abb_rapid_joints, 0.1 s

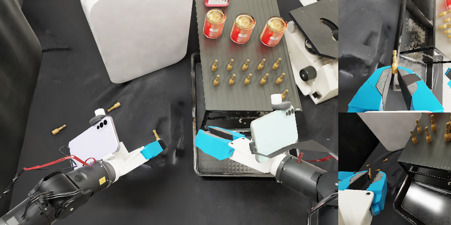R joints -18 58 -40 62 64 82, 287 -117 208, 56 63 -53, 39 -77 -51, 26. L joints -40 65 -44 -3 27 75, 277 -4 146, 52 -52 -68, 14 -73 67, 11. Camera 47 -20 886, 40 -1 -92, 1 -100 2
T_ROB_R: MoveAbsJ [-17.8,58.3,-40.3,61.7,64.3,82.2], vmax, fine, tool0;
T_ROB_R: g_MoveTo 26.2;
T_ROB_L: MoveAbsJ [-40.2,65.4,-44.0,-3.3,26.6,74.8], vmax, fine, tool0;
T_ROB_L: g_MoveTo 10.5;

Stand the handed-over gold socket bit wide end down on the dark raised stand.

T_ROB_R: MoveAbsJ [-13.6,60.5,-38.3,64.9,63.2,82.4], vmax, fine, tool0;
T_ROB_R: g_MoveTo 27.4;
T_ROB_L: MoveAbsJ [-43.0,64.3,-43.1,3.6,23.5,90.8], vmax, fine, tool0;
T_ROB_L: g_MoveTo 0.6;
